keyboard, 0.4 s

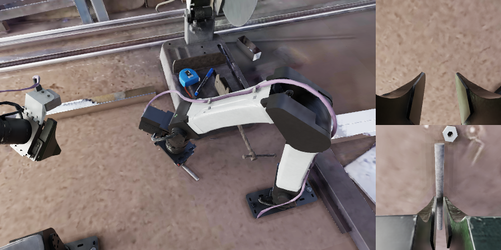R -23 695 313, -16 97 17, 71 -1 70, 10. L -352 550 294, 33 83 45, 82 -2 -57, 44. Camera 717, 0 84 54, 100 0 0

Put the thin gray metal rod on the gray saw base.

R> d1 r34 s1 x10 L> x1
